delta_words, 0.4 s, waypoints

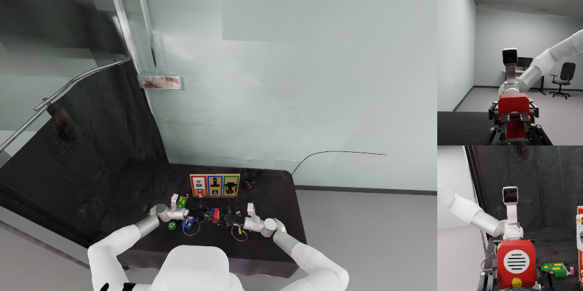R 4 970 414, -98 -11 18, 17 11 98, 50. L -35 966 421, 96 -24 -13, -16 -10 -98, 24. Camera 1186, 1 74 68, 100 -1 0

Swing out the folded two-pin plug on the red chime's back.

R left 1 tipleft 1 close 15 L down 1 tipright 1 open 10
